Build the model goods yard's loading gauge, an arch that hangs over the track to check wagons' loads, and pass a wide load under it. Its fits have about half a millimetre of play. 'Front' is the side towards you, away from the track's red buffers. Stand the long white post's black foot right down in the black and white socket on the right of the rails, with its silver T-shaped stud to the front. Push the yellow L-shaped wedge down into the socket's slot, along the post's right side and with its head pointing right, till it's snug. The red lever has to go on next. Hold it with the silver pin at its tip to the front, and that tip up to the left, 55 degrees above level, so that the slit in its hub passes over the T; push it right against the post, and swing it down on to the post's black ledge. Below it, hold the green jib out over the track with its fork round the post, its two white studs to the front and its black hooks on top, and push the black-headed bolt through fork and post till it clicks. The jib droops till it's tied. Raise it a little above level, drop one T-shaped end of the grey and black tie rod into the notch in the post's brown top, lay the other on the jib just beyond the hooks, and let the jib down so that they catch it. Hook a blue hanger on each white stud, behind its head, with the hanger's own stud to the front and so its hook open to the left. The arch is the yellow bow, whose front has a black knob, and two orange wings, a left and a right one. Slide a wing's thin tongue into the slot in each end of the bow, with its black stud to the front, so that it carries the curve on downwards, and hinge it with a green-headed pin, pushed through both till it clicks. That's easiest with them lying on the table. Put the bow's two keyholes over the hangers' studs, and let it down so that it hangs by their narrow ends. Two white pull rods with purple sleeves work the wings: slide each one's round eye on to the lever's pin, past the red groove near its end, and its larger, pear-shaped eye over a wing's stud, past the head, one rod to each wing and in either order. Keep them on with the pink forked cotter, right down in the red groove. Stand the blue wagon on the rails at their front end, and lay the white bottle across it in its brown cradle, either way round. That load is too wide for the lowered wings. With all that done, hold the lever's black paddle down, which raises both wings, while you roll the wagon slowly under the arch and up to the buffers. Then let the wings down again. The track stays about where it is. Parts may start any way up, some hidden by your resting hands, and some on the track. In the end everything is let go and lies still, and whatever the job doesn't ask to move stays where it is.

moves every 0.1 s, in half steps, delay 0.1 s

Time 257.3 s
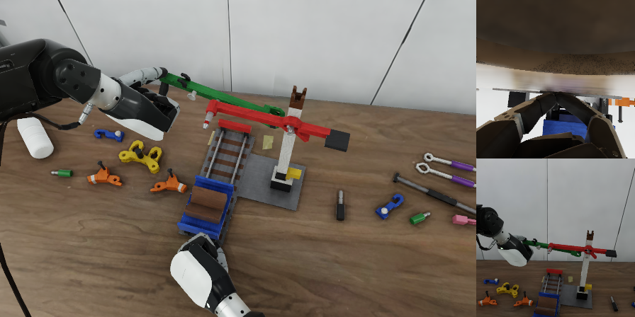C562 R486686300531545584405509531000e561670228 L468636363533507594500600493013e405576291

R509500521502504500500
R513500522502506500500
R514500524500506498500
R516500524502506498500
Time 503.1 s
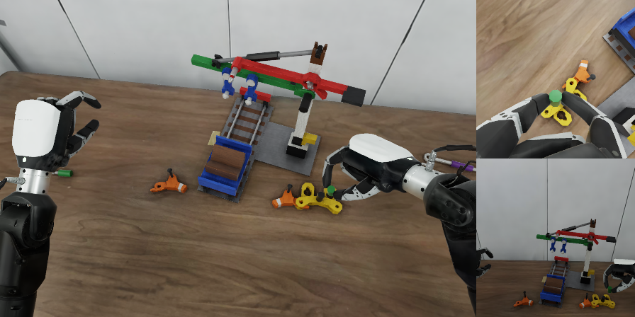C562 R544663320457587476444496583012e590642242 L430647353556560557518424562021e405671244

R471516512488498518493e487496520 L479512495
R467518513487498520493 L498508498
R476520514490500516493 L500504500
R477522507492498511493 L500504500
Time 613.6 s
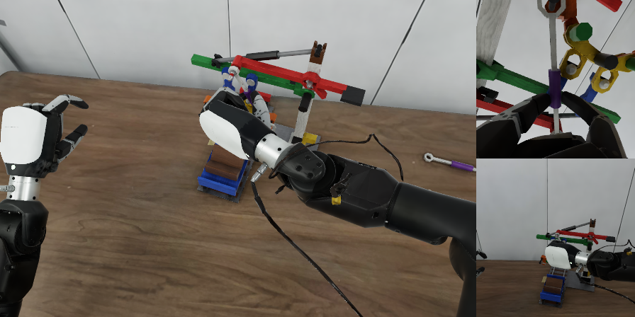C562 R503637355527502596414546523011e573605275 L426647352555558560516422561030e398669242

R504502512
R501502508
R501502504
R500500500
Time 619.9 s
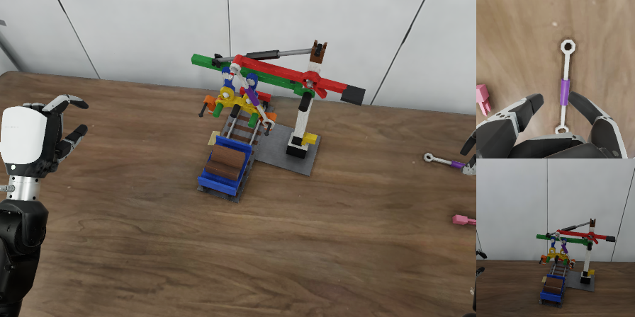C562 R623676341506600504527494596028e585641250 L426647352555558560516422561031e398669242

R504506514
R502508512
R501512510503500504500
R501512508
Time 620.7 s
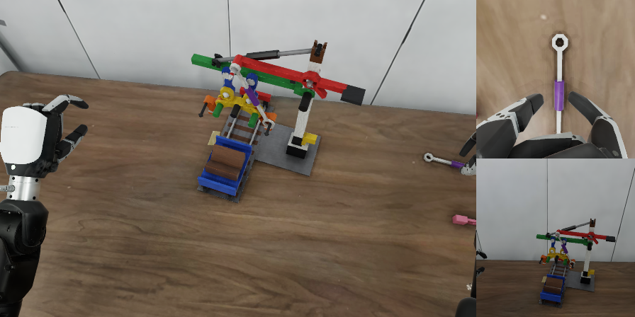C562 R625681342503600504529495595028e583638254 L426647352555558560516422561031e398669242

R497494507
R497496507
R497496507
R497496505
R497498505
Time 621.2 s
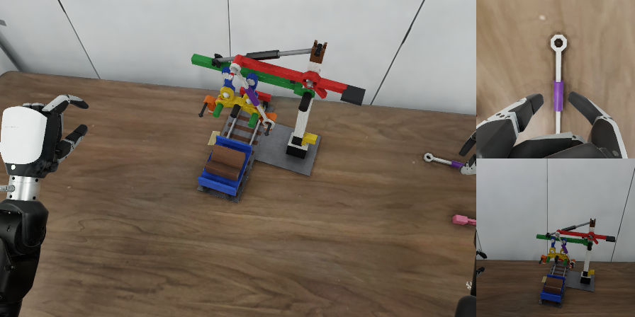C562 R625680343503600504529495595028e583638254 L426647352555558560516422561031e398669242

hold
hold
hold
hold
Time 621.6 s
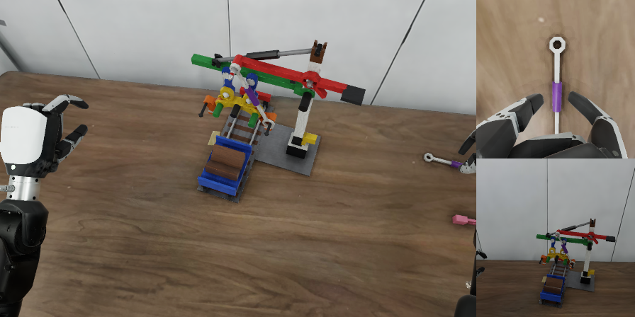C562 R625680343502600505529495596029e583638255 L426647352555558560516422561031e398669242

R500512502
R501524504
R500532502500502500500
R500532500
R500526500
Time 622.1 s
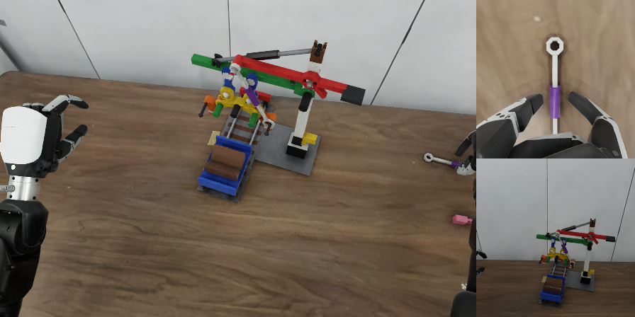C562 R625685344502600506530493595029e582637256 L426647352555558560516422561031e398669242

R500520498
R500510500500500500485
R500508498500500500485
R499510496498500500479
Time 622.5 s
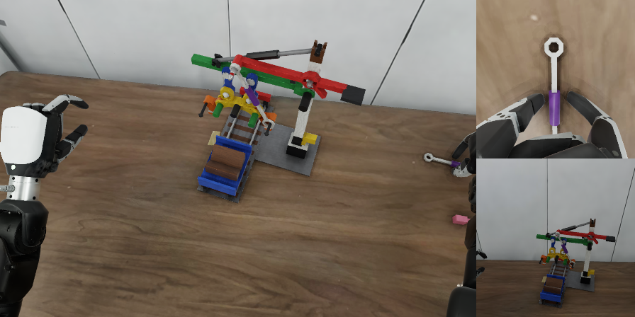C562 R624687344502600506530493595017e581637257 L426647352555558560516422561031e398669242

R500508498498500500486
R502508498498500500493
R501506496498500498493
R499506496498500498493
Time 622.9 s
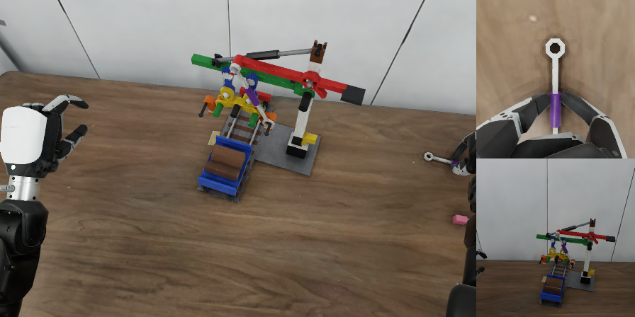C562 R624687345502600507530493595011e581636258 L426647352555558560516422561031e398669242

R501506496
R503498493
R505486493500502500494
R505470489
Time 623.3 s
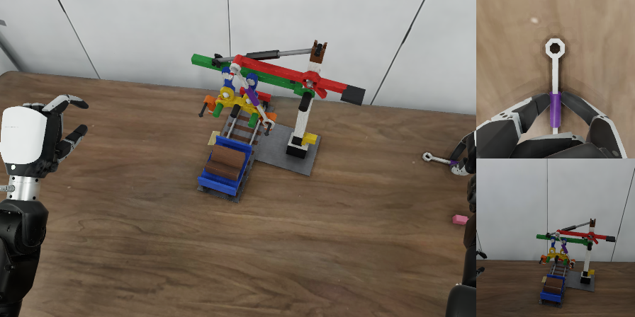C562 R623687344502600506528494596011e581637257 L426647352555558560516422561031e398669242

R506456487
R508450485
R506452483
R506470489
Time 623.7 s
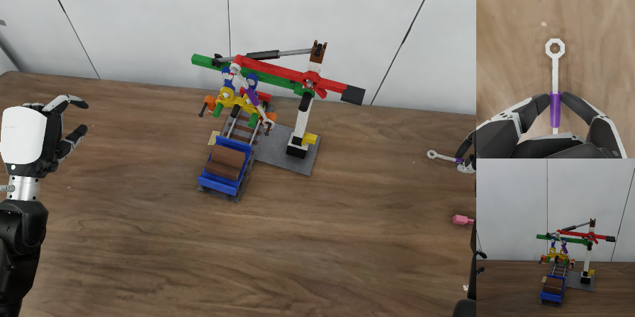C562 R623680343502600506529494596011e583640253 L426647352555558560516422561031e398669242

R507488493
R505498495
R505500495
R506498497
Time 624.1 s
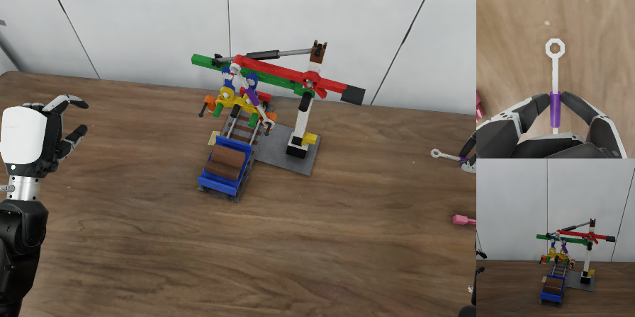C562 R623678342503600506528493596011e584640251 L426647352555558560516422561031e398669242

R504498497
R504498497
hold
hold
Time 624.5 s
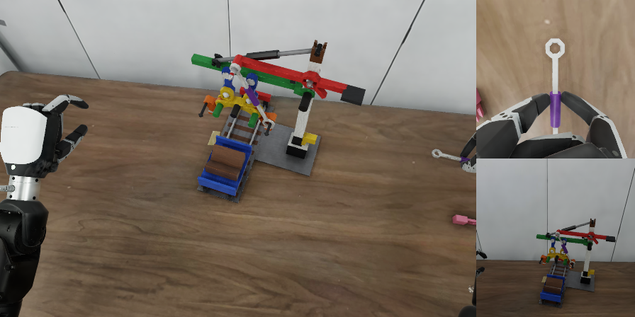C562 R624677341502600506529493595011e584641251 L426647352555558560516422561031e398669241

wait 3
R477488495499494508494 L508500483497504492500
R452476491500488514494 L517502465492508485500
R442464488500484516494 L524502454491512481500
R437464485500484516494 L523506450491512479500
R441466486502484514494 L519506453491510481500
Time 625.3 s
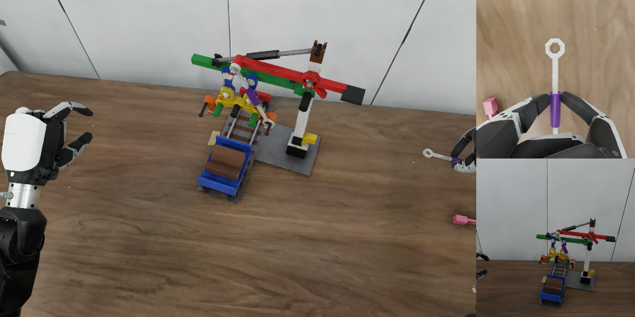C562 R614672339489599505522498597011e585642248 L430647345566554552512424563031e398671237

R441466486502484516494 L522506456489510479496
R439466485501484518494 L524506458489512479500
R441466486500484516494 L524506458491512479500
R439466487502484516494 L523506462491512479500
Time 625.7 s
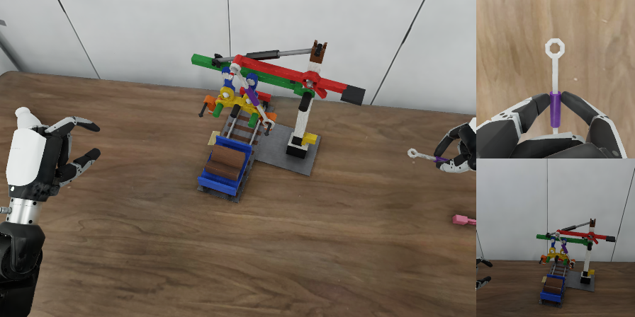C562 R603667337477597504514500599011e585644246 L434648338576547544507426567031e399672232

R433470485503482518494 L525506466489512479500
R435474487501484518494 L526506470491512479500e521512479
R433478485501484518494e509498493 L528504472491512479500e523512480
R429478486501482520494e511498490 L529506474489512477500
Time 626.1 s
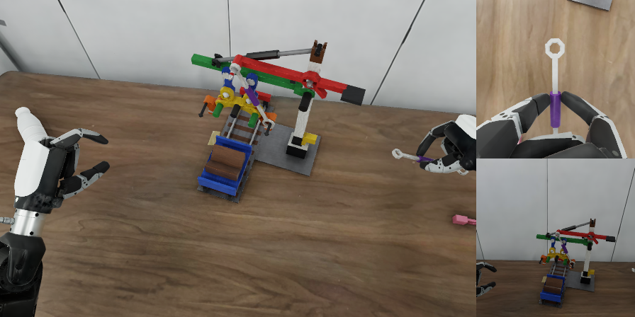C562 R588660334461592501500499600011e585645245 L440649331587537533502431572031e402674228

R443486484498484514494 L527504476491512479500
R443488484498486514494 L527504476491512479500
R433484483499484518494 L527506474489512479500
R431484486501484520494e507498493 L527506474491512479500
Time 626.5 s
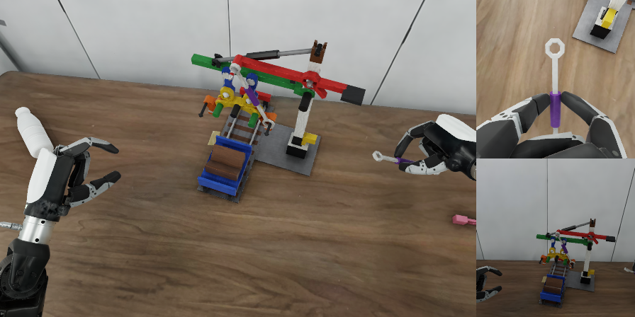C562 R578657331452588496491500600011e586645244 L445650327593526524499435576031e405676226

R434484487501484520494e513496490 L529506476491512479500
R441490484498484514494 L531508475489514479500
R443490486500486514494 L529506476489514479500
R437486485501486518494 L527506476489512479500
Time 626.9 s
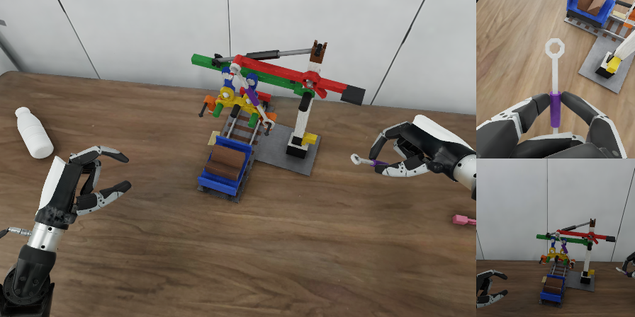C562 R563653328440579489479497598011e586645244 L451650322598512513496441581031e408677223

R427484484499484520494e502500498 L529508476489512479500
R431486486499484520494e508494497 L529508476491512479500
R439490487500484514494 L529508478489514479500
R439488487500486516494 L531508477489514479500
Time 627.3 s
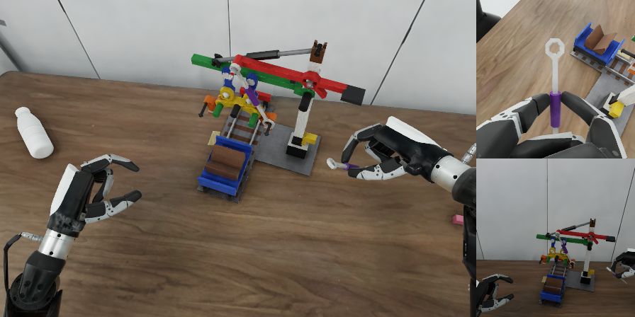C562 R550650325431569481468494595011e585646244 L457650318600498504495447585031e412678220

R435486487501486518494 L529508480489512481500
R429484486499484520494e493502505 L530510486489512479500
R425484485499482522494e497500507 L533508489489514477500
R437492487500484516494 L531508491491514479500
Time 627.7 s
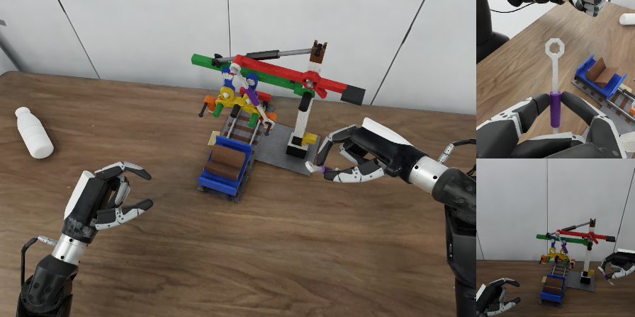C562 R536647321423558473459489591011e582648245 L462652315599483496496455589031e415679219

R436488489500486516494 L534506495491514479500
R428484488501484520494 L534504499489512477500
R428482488501484520494e480506513 L535502501491512479500
R425486487501482520494e482506513 L535500501493512483500
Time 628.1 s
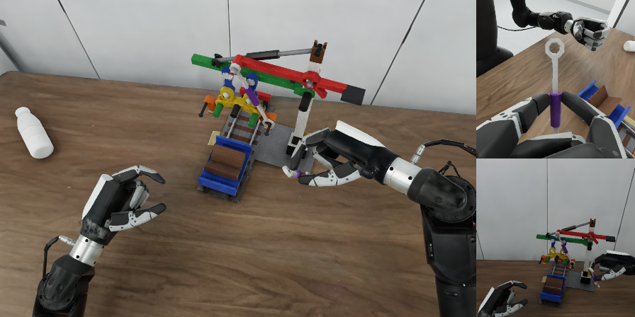C562 R525644319420548465453484587011e579650246 L468653314595471490497461592031e419680220

R428494488503482518494 L536498501494510487500
R432496490501484518494 L534494499494508489500
R428498488501484520494 L530492496497506490500
R423498487501484522494 L526492496497504494500
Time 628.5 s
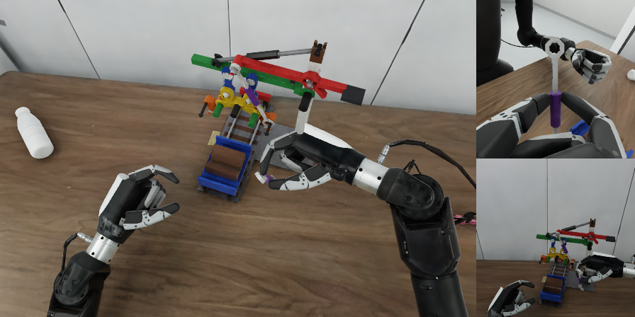C562 R512643316419538456446477581011e574652249 L474652314592462486499464593031e423680221

R427500486499484522494e461516512 L524494499
R432502488499486520494e463512511 L514496500
R440508490500488516494 L508496499
R446502492500490514494
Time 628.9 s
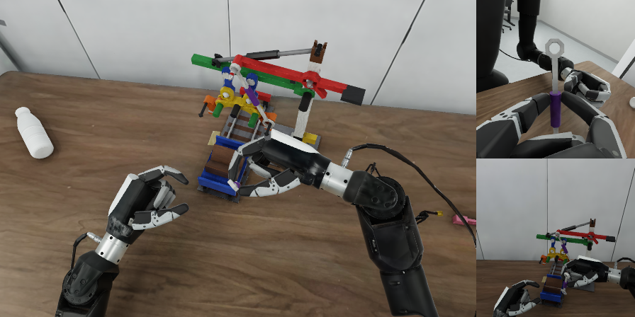C562 R498643313419525447441469575011e565655251 L477651313590460484501465594031e426680221

R452500493500490512494
R469500496501494508494
R475500497501494508494
R477500497501494506494
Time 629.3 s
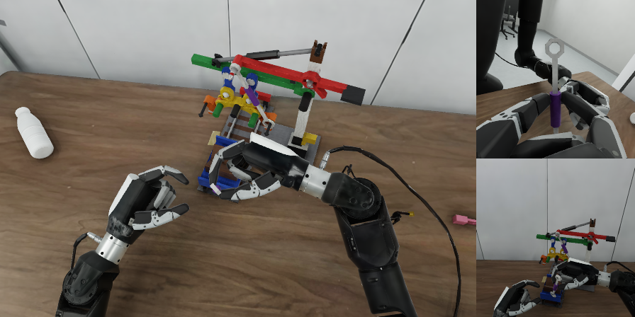C562 R491643312420520443440465572011e560657252 L478651313590460485501465594031e426680221

R477500495499494506494e491498507
R477498495501496506494
R480502499503498504494
R482500501501498504494
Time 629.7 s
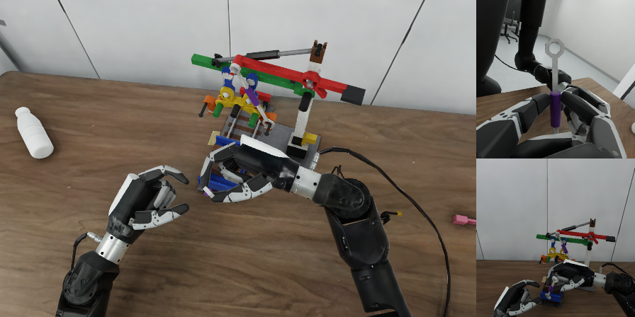C562 R488643311421517440439463570011e558657253 L478651313590460485501465594031e426680222

R480500499501496504494
R484498498
R490498499
R494498501
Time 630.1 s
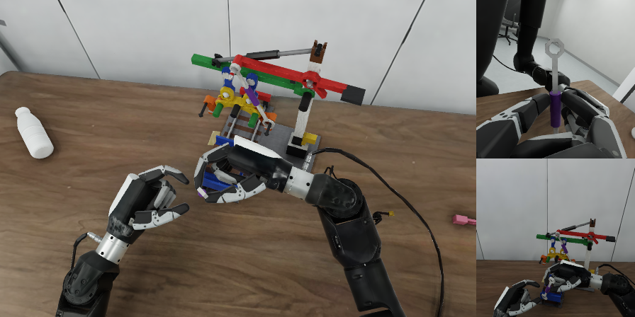C562 R486644311422516439439462569011e556657253 L478651313590460485501465594031e426680222

R496498501
R496498501
hold
hold
hold
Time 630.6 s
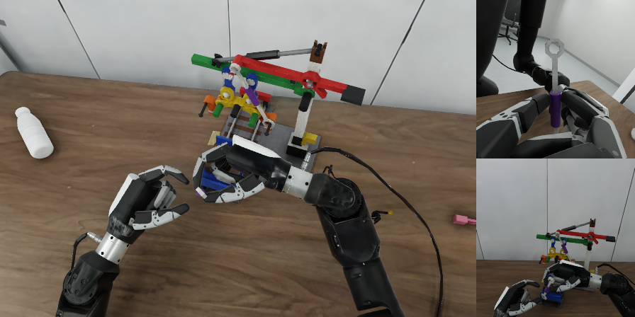C562 R485643311422516439438462569011e556657253 L478651313590460485501465594031e426680221

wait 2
L510494499
L521490495500498502500
L520488495
L517488493
L516494496
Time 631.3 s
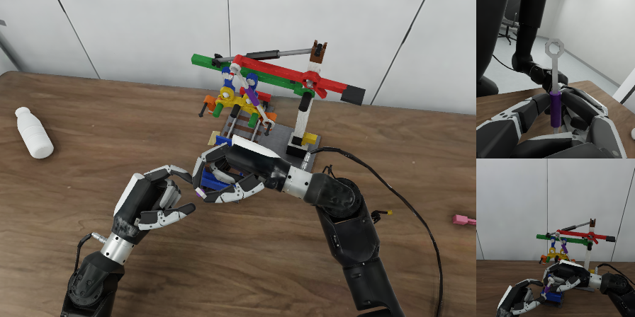C562 R485643311422516439438462569011e556657253 L481650313591461485500465594031e428680221

L516494498
L512496498
L512494498
L512494498
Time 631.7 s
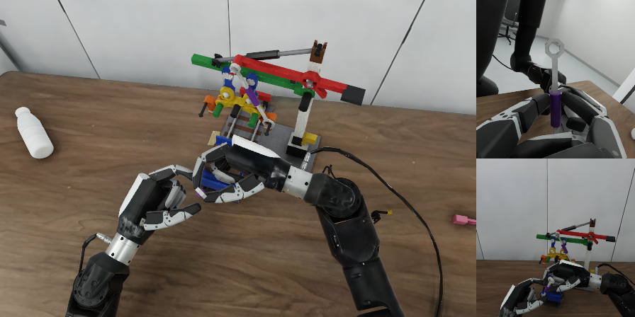C562 R485643311422516439438462569011e556657253 L483649312591461486500465594031e430680221

L514492496
L508496497502500500471
L502498500502500500471
L500500500500500500492
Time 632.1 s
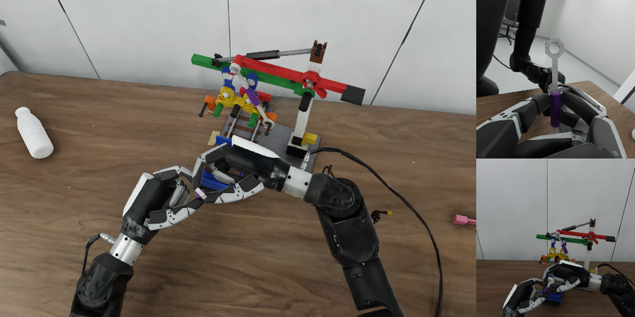C562 R485643310422516439438462569011e556657253 L485648312591461486500465594011e431680221

L500498500500500500492
L500498500500500500492
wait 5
R500500500500500502519
R500500500500500502519
R498502500500500500511
R498500498500500500505
